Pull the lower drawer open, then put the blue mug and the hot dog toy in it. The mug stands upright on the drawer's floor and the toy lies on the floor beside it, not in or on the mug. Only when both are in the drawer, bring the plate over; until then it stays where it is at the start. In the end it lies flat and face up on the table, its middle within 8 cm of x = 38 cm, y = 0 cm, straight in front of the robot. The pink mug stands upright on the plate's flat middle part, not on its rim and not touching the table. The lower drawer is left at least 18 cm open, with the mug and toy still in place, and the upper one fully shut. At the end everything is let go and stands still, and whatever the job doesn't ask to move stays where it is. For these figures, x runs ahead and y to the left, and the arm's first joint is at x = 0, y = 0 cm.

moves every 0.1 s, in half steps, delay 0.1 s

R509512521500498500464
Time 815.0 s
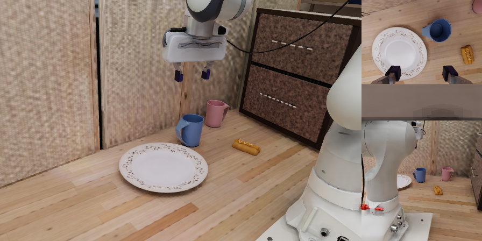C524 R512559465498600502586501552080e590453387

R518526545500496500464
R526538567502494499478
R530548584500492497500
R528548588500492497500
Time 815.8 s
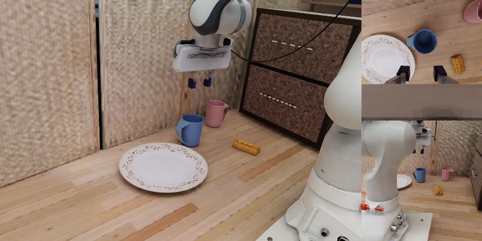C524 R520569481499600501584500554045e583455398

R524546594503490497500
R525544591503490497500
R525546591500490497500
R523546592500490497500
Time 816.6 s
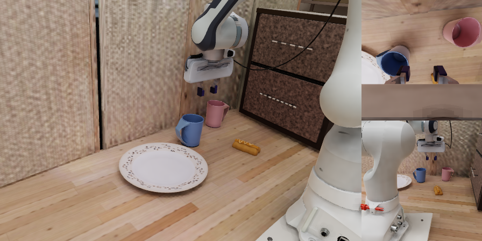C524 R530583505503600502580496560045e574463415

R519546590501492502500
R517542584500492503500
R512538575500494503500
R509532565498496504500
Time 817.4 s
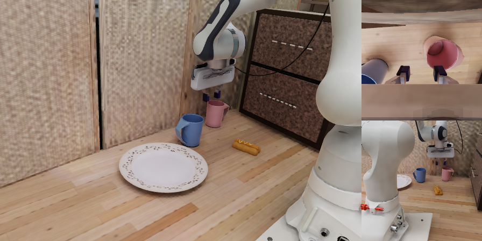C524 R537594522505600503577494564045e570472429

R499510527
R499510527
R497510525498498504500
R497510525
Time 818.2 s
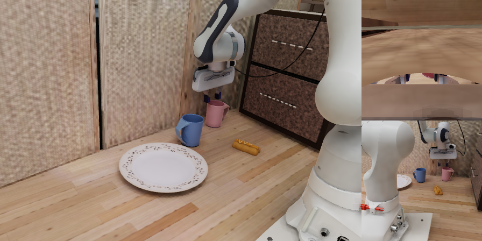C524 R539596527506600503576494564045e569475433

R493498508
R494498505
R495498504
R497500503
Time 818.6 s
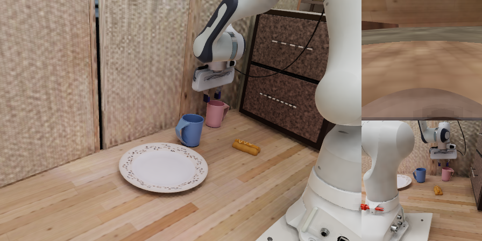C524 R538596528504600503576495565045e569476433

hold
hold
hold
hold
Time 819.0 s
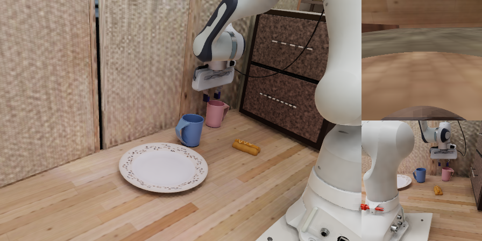C524 R538596529503600502576496565045e569476434

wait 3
R499514498
R499530498
R499542498
R498546501
R497542505
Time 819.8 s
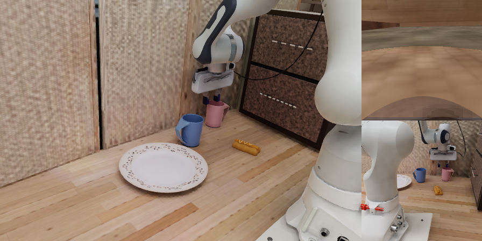C524 R538600528504600501576497565045e568477435

R496528508
R496520508
R496516508
R498516507506498501500
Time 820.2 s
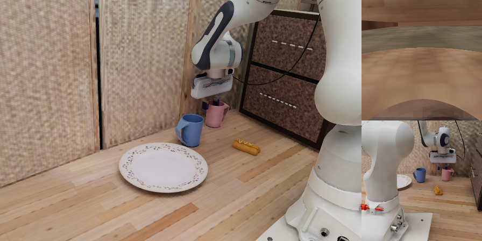C524 R538604527504600500576497565045e567480437

R498520507506498501500
R498522507
R498518507
R498512507
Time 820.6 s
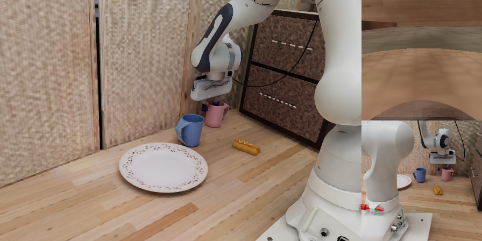C524 R538607527504600500576496565045e567481438

R498506507
R498502507
R498500504
hold
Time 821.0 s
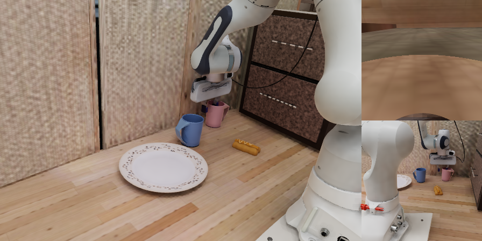C524 R538608528504600502576496565045e566481438

hold
R500502497500500500460
R500502497500500500460
R500500497500500500470
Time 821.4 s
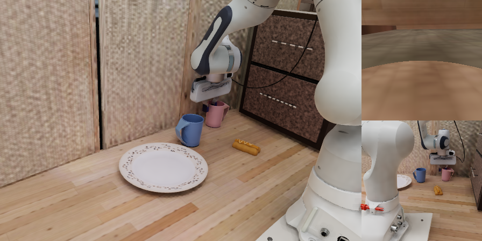C524 R537608529504600503576496565021e566482438

R502500499500500500490
R502500496500500500491
R502500496500500500491
R502500496500500500491
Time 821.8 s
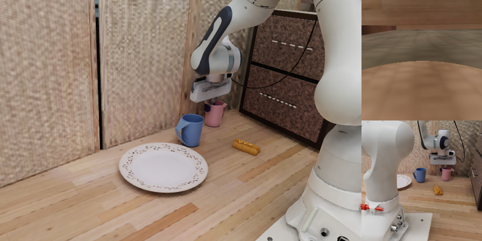C524 R537608529504600503576495565009e566482438

hold
hold
hold
hold
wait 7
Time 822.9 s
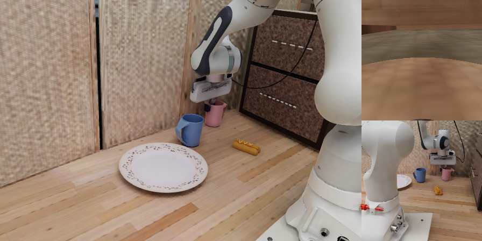C524 R537608529503600503576495565009e567481438

hold
R502468496
R502438496
R490398478
R480362462
R463354429
R452360400
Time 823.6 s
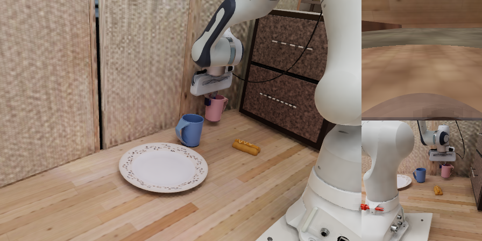C524 R536598526502600502575497566009e569476433

R452388393
R457412396
R464428408503504495491
R479446440503504495492
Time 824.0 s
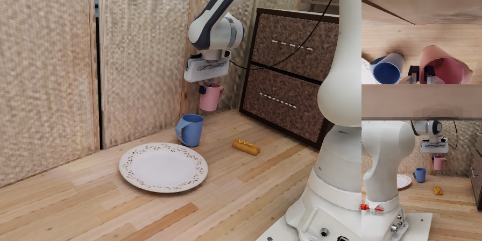C524 R528583511501600502575498567009e572466420

R479450442503504495492
R475452440503504495492
R467448431503504495491
R470452444503504495491
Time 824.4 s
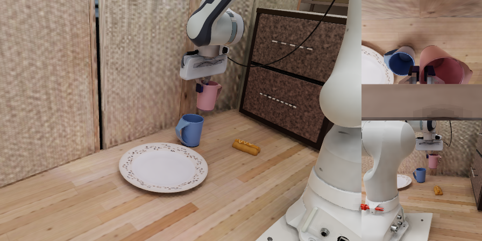C524 R524579501501600501575498566009e574462413

R469454440503504495492
R468456436503504495491
R465460428503504495492
R471462441505504496492
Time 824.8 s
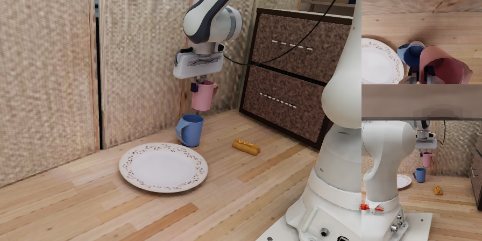C524 R518576491501600501575499566009e576459407

R469468440505504496492
R468472436506504495492
R462476428506504495491
R467476444506504495492
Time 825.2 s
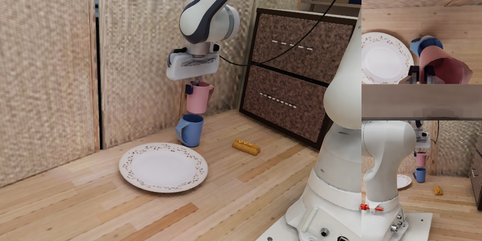C524 R513575480502600500575498567009e578457402

R466482442506504498492
R466488442506504498492
R460494435507504499492
R464490449507504499492
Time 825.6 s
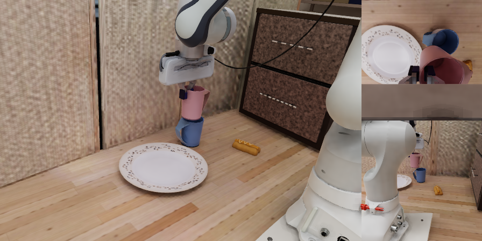C524 R509576471503600499575498567009e578457399

R461496449508504501492
R460502447508504501492
R457508440508504501492
R462504453508504501492
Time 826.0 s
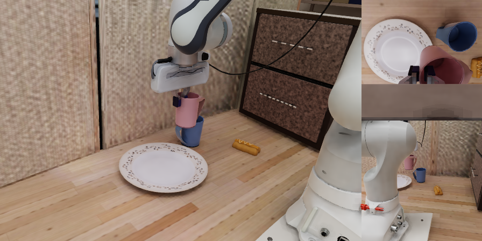C524 R504579459503600499575498567009e577456397

R459510453508504501492
R457516453508504501492
R452526447508504501492
R456522458507504499492
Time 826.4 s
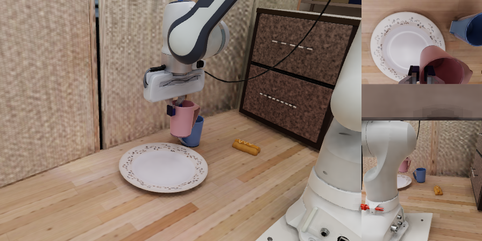C524 R500583449503600500575498566009e576456396

R453532458507504499491
R449540459506504501492
R444548453506502501492
R451538465
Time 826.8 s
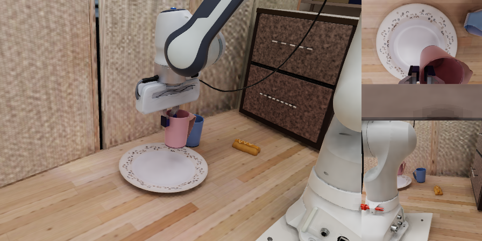C524 R497588440504600500575497566009e573457396

R457544476
R463546489506504501492
R466548496507504502492
R466542499504504502492
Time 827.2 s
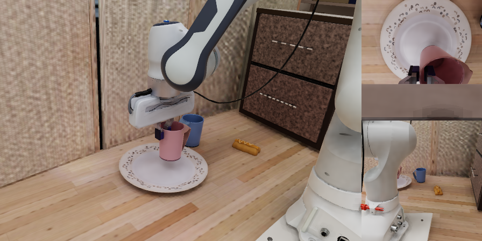C524 R494594435504600500575497567009e568459398

R470536504504504502492
R471530508504504502492
R472524513506504501491
R472518513506504501492
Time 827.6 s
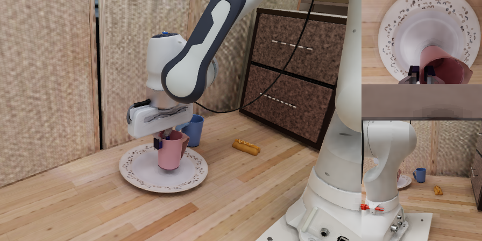C524 R493601433504600500575497566009e564461401

R471516515507504502492
R470516517507502502492
R470516517507502502492
R471518515506502501492
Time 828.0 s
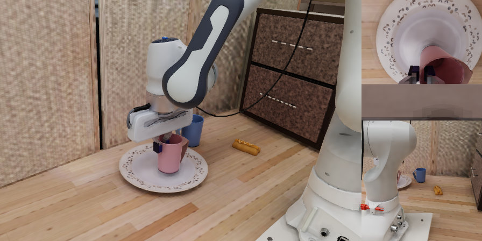C524 R493604433504600500575497566009e561463402

R471512515506504501492
R470508517506504501492
R468502518506504501492
R468500518507504502492
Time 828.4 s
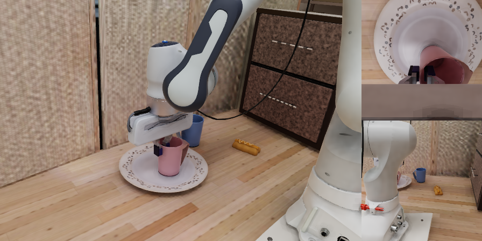C524 R494606432504600500575497566009e560463403

R468500518507504502492
R468500518506504501492
R473500514
R480502511
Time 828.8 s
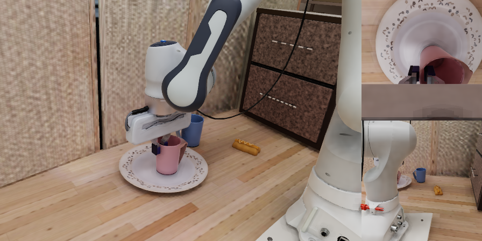C524 R492606434503600502575496566009e559464403

R492502506
hold
R506498501
R506498498
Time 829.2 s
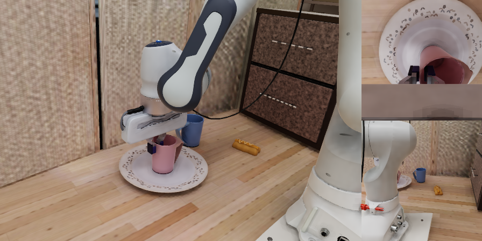C524 R489606435503600503576496565009e558465404

R506498498
R506498498
R506498498
R504498499
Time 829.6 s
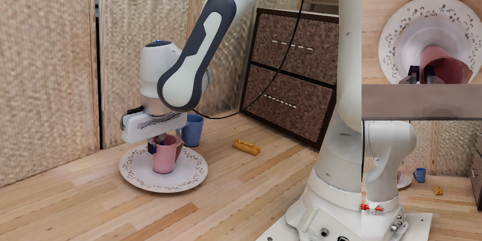C524 R489606435503600503576496565009e558465404

R504498499
R504498499
R503498497
R503498497500498500528
R503498497500498500528
R502498499501498502520
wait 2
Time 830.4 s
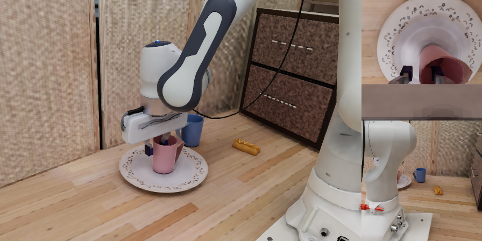C524 R490606435505600503576495565035e558465404

hold
hold
R500466500
R500434500
R523402512498498501540
